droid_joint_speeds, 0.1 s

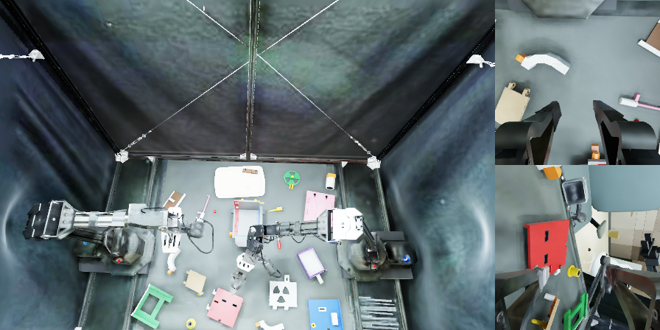R joints -6 29 8 -104 -62 -31, -142 37 111, -83 31 -47, -44 15 88, 64. L joints 5 -25 37 0 77 5, 25 259 171, 0 1 -100, 100 0 0, 34. Camera -212 12 1254, 44 -1 -90, 2 -100 2

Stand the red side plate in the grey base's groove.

[0.00, 0.22, 0.02, 0.14, 0.05, -0.28, 0.00, 0.00, 0.00, 0.00, 0.00, 0.00, 0.00, 0.46]
